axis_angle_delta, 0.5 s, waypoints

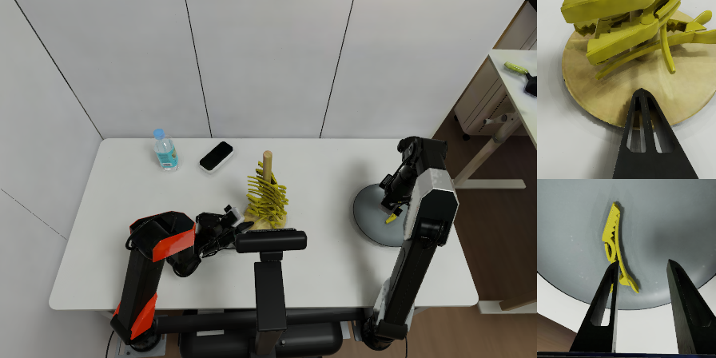R 325 -390 91, -3 4 -100, 67 74 1, 31. L 284 37 15, 54 -76 -37, -82 -57 -2, 0. Camera -151 5 953, 54 -2 -84, -1 -100 2

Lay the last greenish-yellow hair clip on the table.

right position: 0.7 -4.2 -4.8; rotation: -0.52 -0.04 0.85 8.8; gripper: 2.9
left position: -0.6 0.6 -2.0; rotation: 0.63 0.77 0.00 4.4
